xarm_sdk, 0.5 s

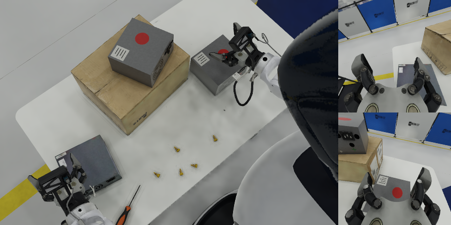R 480 -278 197, 98 12 -13, 14 -98 15, 108. L 485 340 223, 99 -9 -11, -11 -98 -19, 108. Camera 145 224 1082, 27 -23 -93, -66 -76 0
right.set_servo_cartesian([479.6, -278.2, 196.6, 129.9, -78.5, 57.7])
right.set_gripper_position(850)
left.set_servo_cartesian([485.3, 340.2, 223.1, -119.2, -77.4, -66.8])
left.set_gripper_position(850)

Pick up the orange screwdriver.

right.set_servo_cartesian([441.0, -264.1, 185.1, 125.5, -78.1, 63.8])
right.set_gripper_position(316)
left.set_servo_cartesian([465.9, 334.5, 207.4, -133.4, -71.4, -57.2])
left.set_gripper_position(331)
